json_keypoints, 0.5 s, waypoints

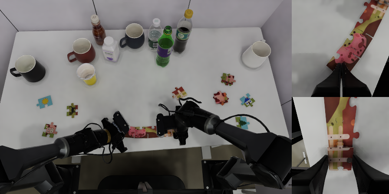R 166 -144 23, -2 0 -100, 100 4 -2, 44. L 159 67 14, 27 -45 -85, -84 -55 2, 0. Camera -3 -2 848, 35 -3 -94, -2 -100 2
{"right": {"points": [168.9, -144.2, 142.7, 134.5, -145.5, 23.4, 198.2, -143.1, 22.0]}, "left": {"points": [127.2, 120.0, 116.7, 151.0, 61.1, 14.4, 167.7, 72.1, 14.0]}}

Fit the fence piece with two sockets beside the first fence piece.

{"right": {"points": [166.3, -148.9, 142.4, 139.2, -149.6, 22.6, 192.1, -146.9, 22.3]}, "left": {"points": [126.2, 121.8, 114.4, 149.2, 64.2, 11.2, 165.9, 75.1, 10.8]}}
